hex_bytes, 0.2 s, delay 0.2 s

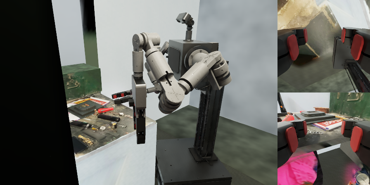R -220 624 1531, -95 14 -29, -30 -2 95, 106. L 1 507 787, 1 100 1, -8 -1 100, 106. Camera 656, 0 34 94, 100 0 0

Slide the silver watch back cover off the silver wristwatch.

7FA8057F0800800800000800800800800800800000
